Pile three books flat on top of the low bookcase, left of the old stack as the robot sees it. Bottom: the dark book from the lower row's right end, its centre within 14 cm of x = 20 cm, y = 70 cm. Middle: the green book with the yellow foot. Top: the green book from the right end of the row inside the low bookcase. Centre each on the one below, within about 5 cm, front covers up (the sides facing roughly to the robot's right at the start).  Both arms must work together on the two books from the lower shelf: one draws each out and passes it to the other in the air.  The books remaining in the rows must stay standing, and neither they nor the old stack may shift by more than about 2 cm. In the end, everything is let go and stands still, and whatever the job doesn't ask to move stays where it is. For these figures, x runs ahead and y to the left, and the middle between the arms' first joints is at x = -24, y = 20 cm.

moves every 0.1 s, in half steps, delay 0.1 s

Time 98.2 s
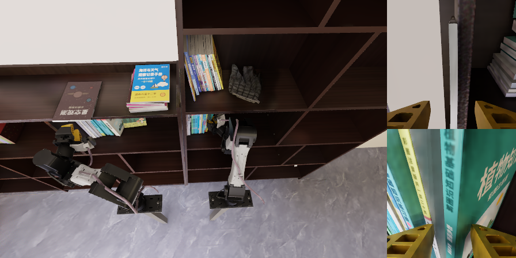C558 R530727413445515582584508554031 L379663358495501600500600499038

R531548511476556518500
R533546511478556518500
R535546509480556518494
R533544507480556516494
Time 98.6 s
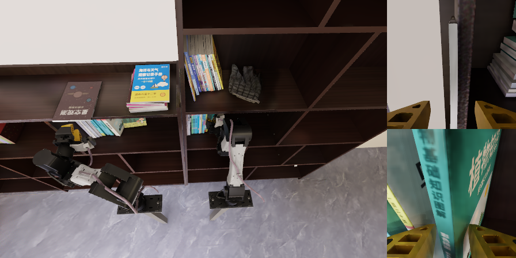C558 R531729416464517592593519533026 L379663358495501600500600499038

R534544505480554516495
R534542505482554516500
R530538503485540511500
R524530502489528507500
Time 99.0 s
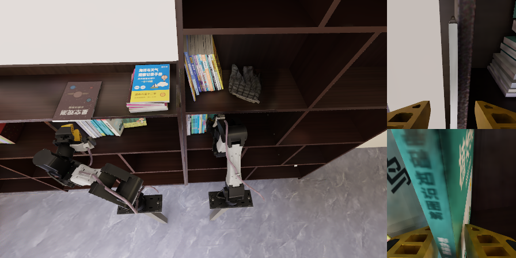C558 R533731417485520597596528509020 L379663358495501600500600499038

R520526502492516503480
R516522504494512501480
R504520502496504502492
R500518502496500502492
